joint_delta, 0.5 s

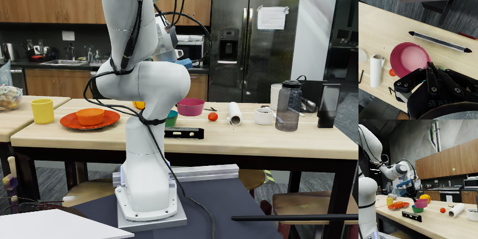R joints -19 -32 -2 -166 -22 139 -5, 311 -157 125, 0 -24 -97, -1 97 -24, 4. Camera -806 75 443, 93 -20 -32, -21 -98 0

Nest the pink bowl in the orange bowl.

R519514514523512488509496
